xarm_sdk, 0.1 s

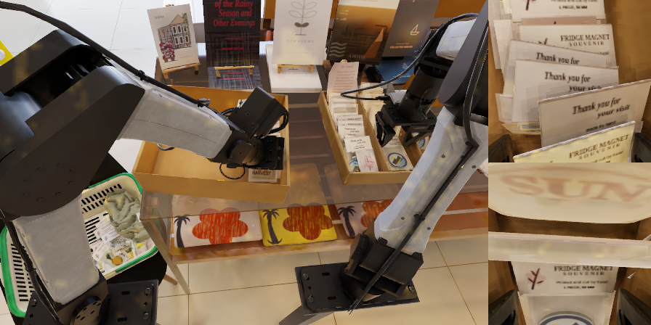R 302 -415 37, -12 1 -99, -1 -100 0, 64. L 287 -94 31, 43 -38 -82, -29 -92 27, 75. Camera -94 8 572, 56 -9 -82, -10 -99 4
right.set_servo_cartesian([302.0, -414.8, 37.3, -179.7, 7.0, -0.7])
right.set_gripper_position(557)
left.set_servo_cartesian([286.5, -93.7, 31.5, 161.7, -30.4, -8.0])
left.set_gripper_position(650)

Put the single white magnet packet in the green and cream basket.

right.set_servo_cartesian([301.8, -413.9, 37.1, -179.7, 6.7, -0.7])
right.set_gripper_position(654)
left.set_servo_cartesian([286.4, -92.5, 34.7, 161.8, -30.4, -8.1])
left.set_gripper_position(577)
